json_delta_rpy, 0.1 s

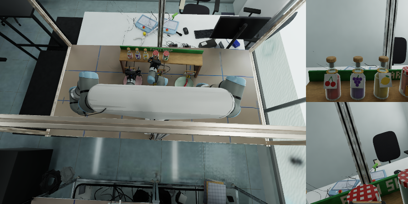R 619 38 328, 97 -11 -20, -16 -94 -29, 43. L 475 242 359, 98 -7 -21, -7 -100 0, 87. Camera -233 23 1540, 29 2 -96, 4 -100 -1

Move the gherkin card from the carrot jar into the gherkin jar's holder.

{"right": {"position": {"x": 1.0, "y": -0.3, "z": -0.2}, "grip": 0.34}}
